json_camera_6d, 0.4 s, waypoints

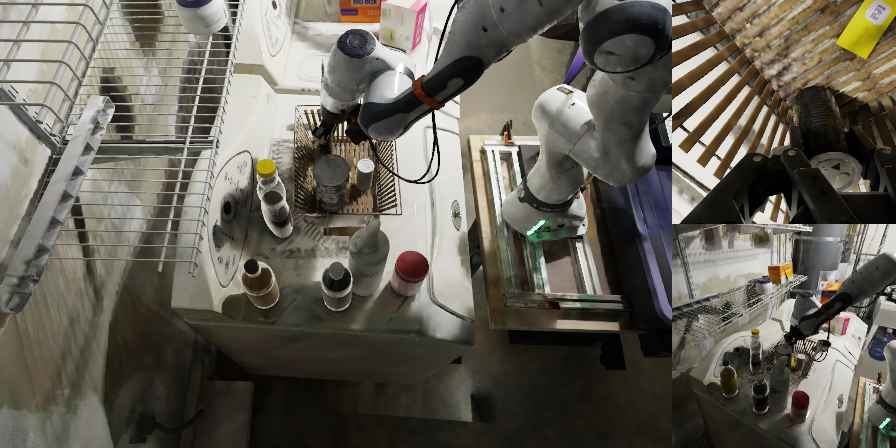R -24 -229 1106, -19 29 94, -58 73 -35, 40. Camera 965, -1 -45 -89
{"arm": {"position": [-0.024, -0.229, 1.106], "rotation": [0.791, 0.611, -0.035, -0.583, 0.735, -0.347], "gripper": 0.040}}

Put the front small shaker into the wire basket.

{"arm": {"position": [-0.023, -0.221, 1.107], "rotation": [0.802, 0.598, -0.018, -0.562, 0.742, -0.366], "gripper": 0.000}}
